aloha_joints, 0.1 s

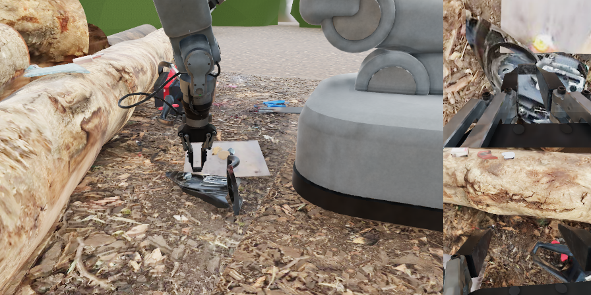R joints 43 10 -104 116 79 -12 2, 494 -232 382, 63 44 -64, 57 -82 1, 79. L joints -14 -49 118 -101 -77 14 -15, 283 189 60, 10 -20 -98, -88 -47 0, 21. Camera -86 1045 444, 31 -89 -34, -94 -33 0
[-0.240, -0.860, 2.067, -1.756, -1.345, 0.246, -0.266, 0.21, 0.751, 0.171, -1.813, 2.027, 1.386, -0.214, 0.038, 0.77]

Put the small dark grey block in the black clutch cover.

[-0.203, -0.881, 2.059, -1.714, -1.345, 0.228, -0.264, 0.05, 0.751, 0.171, -1.813, 2.027, 1.386, -0.214, 0.038, 0.78]
